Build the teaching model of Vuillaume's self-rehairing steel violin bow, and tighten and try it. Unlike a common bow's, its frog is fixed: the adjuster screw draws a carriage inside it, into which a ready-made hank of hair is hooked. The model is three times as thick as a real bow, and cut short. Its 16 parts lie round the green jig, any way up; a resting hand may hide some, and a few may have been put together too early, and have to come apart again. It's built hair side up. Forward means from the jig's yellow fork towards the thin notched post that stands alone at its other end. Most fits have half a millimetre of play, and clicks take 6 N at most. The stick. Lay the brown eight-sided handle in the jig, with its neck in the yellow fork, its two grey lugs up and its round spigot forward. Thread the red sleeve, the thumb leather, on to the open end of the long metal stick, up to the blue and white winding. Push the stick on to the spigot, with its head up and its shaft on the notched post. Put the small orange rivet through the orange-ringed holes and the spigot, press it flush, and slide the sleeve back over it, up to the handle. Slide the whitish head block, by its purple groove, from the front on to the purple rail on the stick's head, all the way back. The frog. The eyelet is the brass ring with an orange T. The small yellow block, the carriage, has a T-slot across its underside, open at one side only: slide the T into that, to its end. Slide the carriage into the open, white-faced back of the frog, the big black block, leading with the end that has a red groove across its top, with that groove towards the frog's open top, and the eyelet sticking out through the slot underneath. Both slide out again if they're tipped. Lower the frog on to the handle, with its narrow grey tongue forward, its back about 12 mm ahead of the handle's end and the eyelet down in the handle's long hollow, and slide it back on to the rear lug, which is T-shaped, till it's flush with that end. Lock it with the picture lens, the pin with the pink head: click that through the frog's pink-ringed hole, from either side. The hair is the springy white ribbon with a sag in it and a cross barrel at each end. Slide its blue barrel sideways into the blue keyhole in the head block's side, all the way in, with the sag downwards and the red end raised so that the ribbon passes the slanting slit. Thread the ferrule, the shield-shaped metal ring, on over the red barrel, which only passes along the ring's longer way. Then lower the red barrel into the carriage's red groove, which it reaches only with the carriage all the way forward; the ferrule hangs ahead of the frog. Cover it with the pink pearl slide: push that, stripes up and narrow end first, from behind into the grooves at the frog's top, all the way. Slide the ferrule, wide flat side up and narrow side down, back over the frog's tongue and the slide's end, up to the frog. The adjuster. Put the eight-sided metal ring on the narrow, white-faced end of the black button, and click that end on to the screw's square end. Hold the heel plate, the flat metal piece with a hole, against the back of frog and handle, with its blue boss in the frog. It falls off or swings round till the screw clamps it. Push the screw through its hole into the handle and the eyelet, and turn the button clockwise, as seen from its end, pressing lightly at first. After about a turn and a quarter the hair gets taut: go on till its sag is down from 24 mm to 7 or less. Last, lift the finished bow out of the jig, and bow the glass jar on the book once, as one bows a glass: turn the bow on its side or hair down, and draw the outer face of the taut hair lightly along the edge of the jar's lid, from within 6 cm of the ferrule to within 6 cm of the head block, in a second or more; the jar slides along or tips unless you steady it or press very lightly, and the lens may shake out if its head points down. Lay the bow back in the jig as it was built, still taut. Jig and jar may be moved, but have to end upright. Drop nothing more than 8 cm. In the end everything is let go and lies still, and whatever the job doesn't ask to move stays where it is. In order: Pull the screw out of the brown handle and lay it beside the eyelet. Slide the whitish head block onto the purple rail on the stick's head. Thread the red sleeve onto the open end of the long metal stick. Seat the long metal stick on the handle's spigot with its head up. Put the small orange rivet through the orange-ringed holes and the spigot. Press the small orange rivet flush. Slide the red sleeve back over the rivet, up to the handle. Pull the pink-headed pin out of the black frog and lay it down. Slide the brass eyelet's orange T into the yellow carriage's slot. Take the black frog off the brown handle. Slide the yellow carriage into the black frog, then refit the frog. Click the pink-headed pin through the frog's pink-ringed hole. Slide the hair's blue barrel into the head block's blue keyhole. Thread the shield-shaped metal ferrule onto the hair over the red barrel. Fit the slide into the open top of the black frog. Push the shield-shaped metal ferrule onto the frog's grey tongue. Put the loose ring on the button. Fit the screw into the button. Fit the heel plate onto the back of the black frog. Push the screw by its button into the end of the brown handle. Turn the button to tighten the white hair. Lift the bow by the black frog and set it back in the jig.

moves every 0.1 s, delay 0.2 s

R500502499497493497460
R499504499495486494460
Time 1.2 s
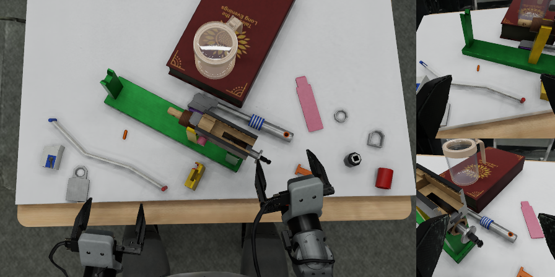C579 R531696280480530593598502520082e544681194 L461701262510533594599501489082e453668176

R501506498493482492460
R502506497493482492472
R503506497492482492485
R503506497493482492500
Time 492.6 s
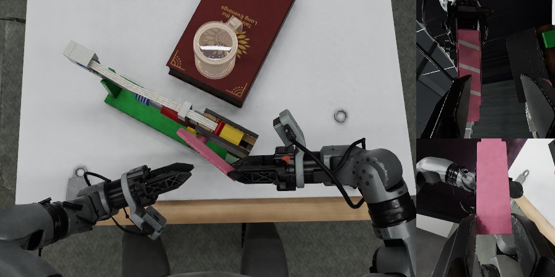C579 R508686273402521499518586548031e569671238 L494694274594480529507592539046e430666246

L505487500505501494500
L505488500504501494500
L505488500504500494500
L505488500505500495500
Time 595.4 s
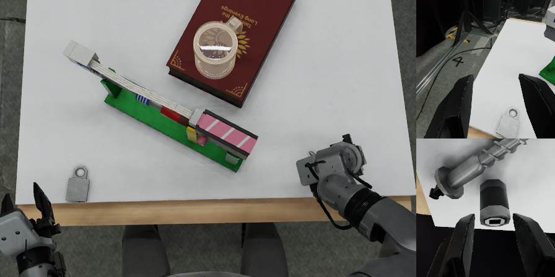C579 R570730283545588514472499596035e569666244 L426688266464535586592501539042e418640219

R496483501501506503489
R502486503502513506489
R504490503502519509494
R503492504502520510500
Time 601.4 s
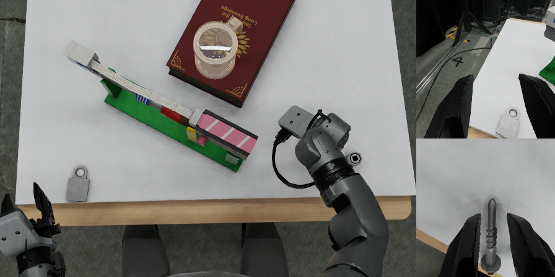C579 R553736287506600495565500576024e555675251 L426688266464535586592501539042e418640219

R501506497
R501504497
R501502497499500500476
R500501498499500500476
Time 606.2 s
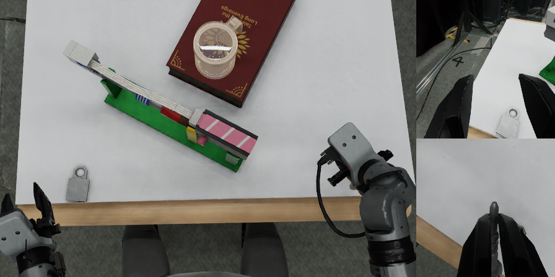C579 R560716285473584547579491561007e567678221 L426688266464535586592501539042e418640219

R511477504521505510493
R511478503521505510493
R512481501519505510493
R511483500519505510493
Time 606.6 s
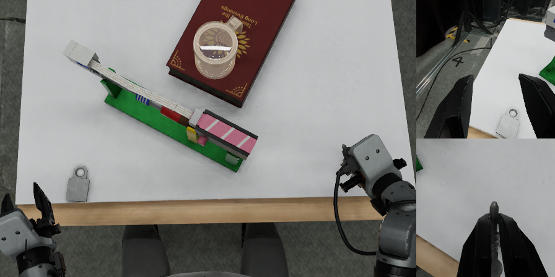C579 R562710285466566567584490553007e563680213 L426688266464535586592501539042e418640219

R511484499519505510493
R511486498519505511493
R511487497519505511493
R510489496519505511493
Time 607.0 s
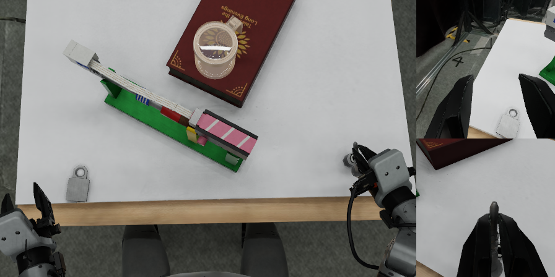C579 R565706286464548580589491545007e558683209 L426688266464535586592501539042e418640219

R510489496519505510493
R508492498513503506493
R507493498512503506493
R507494497514504508493
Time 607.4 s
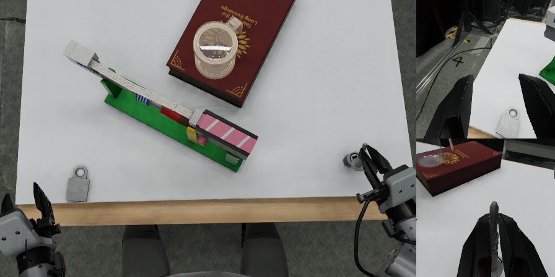C579 R569703285465523591593495537007e554685210 L426688266464535586592501539042e418640219

R508495496518505511493
R509497495519505511493
R507498495512504506493
R505499495505502502493
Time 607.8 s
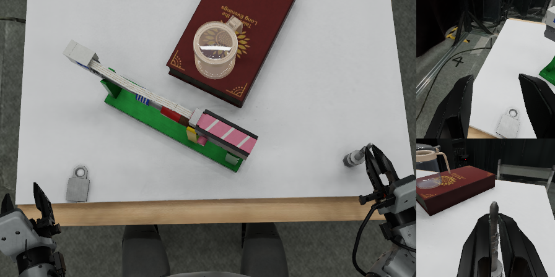C579 R570702285468501595595500532007e551687213 L426688266464535586592501539042e418640219

R502498496
R502498497
R502497498
R501497498
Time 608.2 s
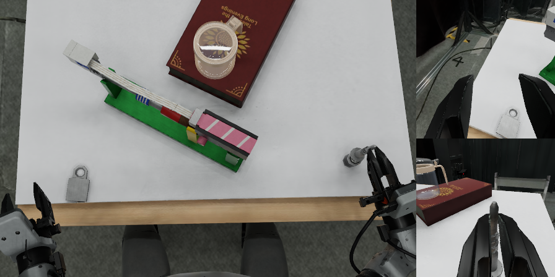C579 R571703284470497595595501530007e551688215 L426688266464535586592501539042e418640219

R501497498
R501497498
R501497498
R501497498
R501497498
R501497498
R501497498
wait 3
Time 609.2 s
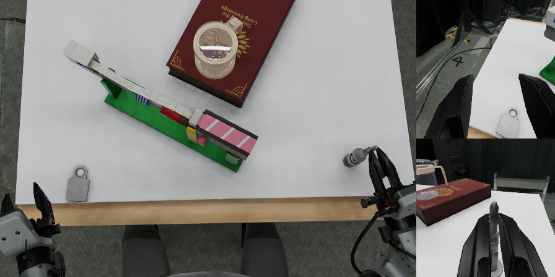C579 R572702284470496595595501530007e551688214 L426688266464535586592501539042e418640219

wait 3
R499502500
R499503499
R499505499
R499505499501499500493
R499504500
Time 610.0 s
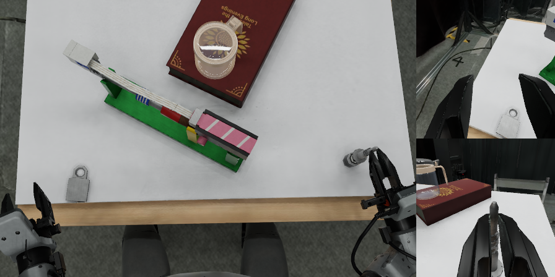C579 R571702283470496595595500530007e551688214 L426688266464535586592501539042e418640219

R501502500
hold
hold
hold
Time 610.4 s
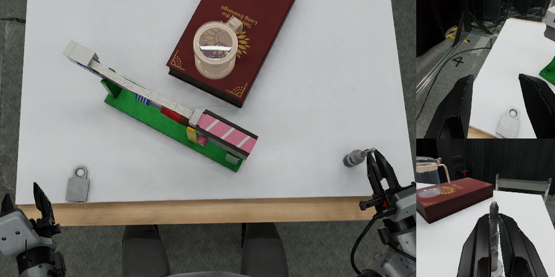C579 R571703283468496595595499532008e551688215 L426688266464535586592501539042e418640219

hold
hold
hold
hold
hold
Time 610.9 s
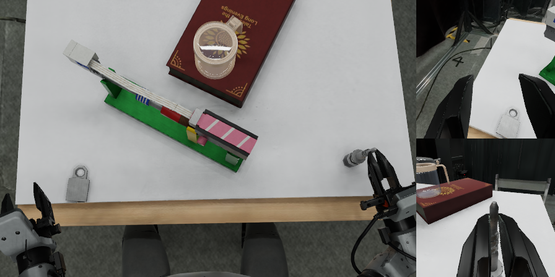C579 R571703283469495595595500531008e551688216 L426688266464535586592501539042e418640219

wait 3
R500502501
R500504501
R500506500
R500507499
R500505499
R500503499
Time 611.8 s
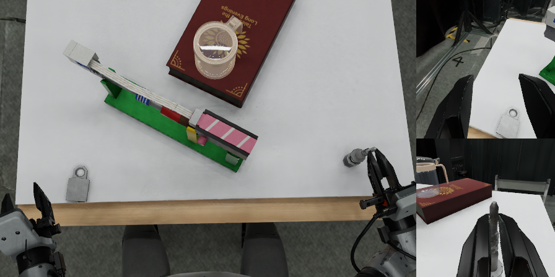C579 R572704284469495595595500531008e552688217 L426688266464535586592501539042e418640219

hold
hold
hold
hold
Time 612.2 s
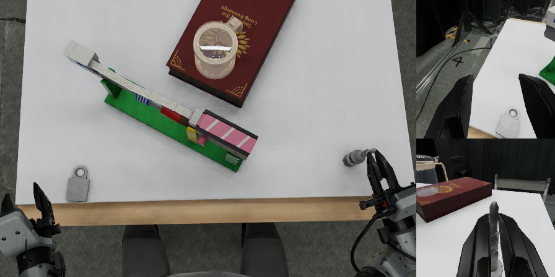C579 R572705283469495595595500531008e552688217 L426688266464535586592501539042e418640219

R499503500
R499506499498500500493
R499508499
R499509499
R499510499
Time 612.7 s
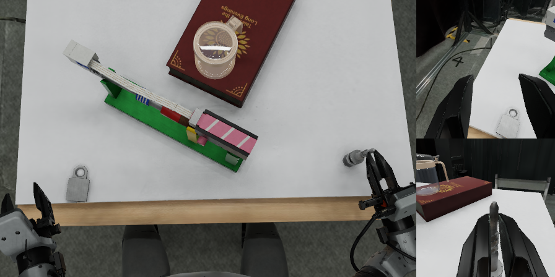C579 R571706283469496595595500531008e552688218 L426688266464535586592501539042e418640219

R499509498
R499509498498500500493
R498511497497500501493
R498511498
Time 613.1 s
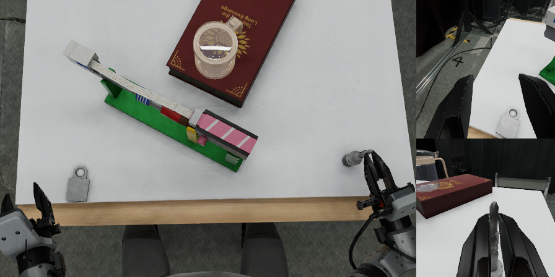C579 R571708283469496595595499531008e552687220 L426688266464535586592501539042e418640219

R498507499
R498507498
R499507497497500502493
R499506497497500502493
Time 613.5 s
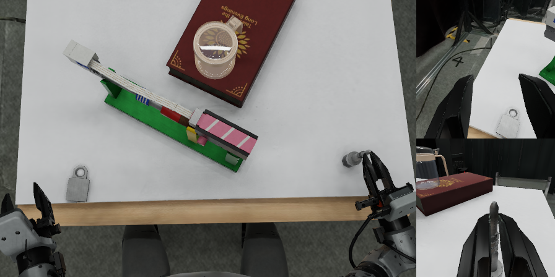C579 R571709283468496595595498532007e553687221 L426688266464535586592501539042e418640219

R498507497497500502493
R498506498497500502493
R498506498497500502493
R498506497497500502493
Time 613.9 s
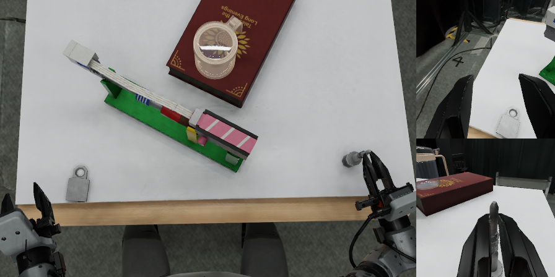C579 R571709283468496595595499532007e553687221 L426688266464535586592501539042e418640219

R498506497
R498506498
R498506498
R498506497
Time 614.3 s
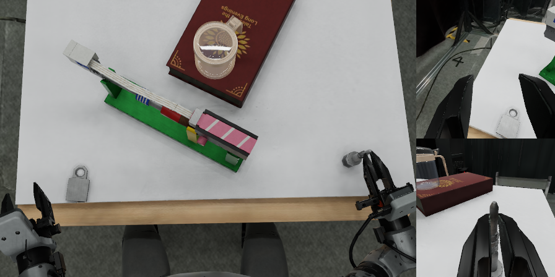C579 R571709283468496595595499532007e553687221 L426688266464535586592501539042e418640219

R498506497
R497509496497500502493
R495511496496499503493
R495512495496499503493
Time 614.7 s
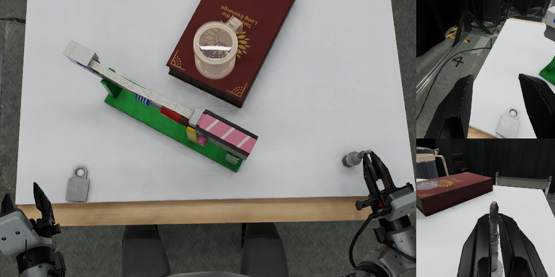C579 R571709283468496595595499532007e553687221 L426688266464535586592501539042e418640219

R496511496496500503493
R496510496496500503493
R496510496496500503493
R496510496496500503493
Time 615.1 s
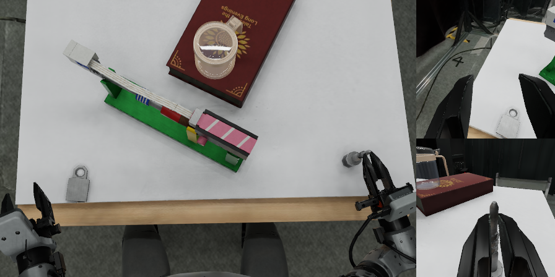C579 R571709283468495595595498532007e553687222 L426688266464535586592501539042e418640219

R496510497496500503493
R496511496495500503493
R496511496495500503493
R496510497496500503493
R496510496496499503493
R496510496496499503493
R497506497497500502493
